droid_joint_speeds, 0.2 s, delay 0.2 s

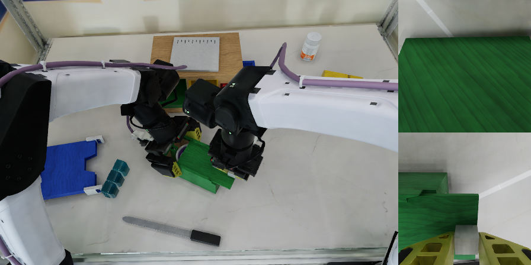R joints 52 107 80 -63 -1 81, 209 -34 72, -2 1 -100, -47 -88 0, 18. L joints -27 111 72 -51 31 -88, 264 68 40, -24 -44 -86, 88 -47 0, 79. Camera -41 14 619, 54 4 -84, -1 -100 -5

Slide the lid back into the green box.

[0.02, 0.14, 0.20, -0.06, 0.00, 0.02, 1.00, 0.00, 0.00, 0.00, 0.00, 0.00, 0.00, 0.59]
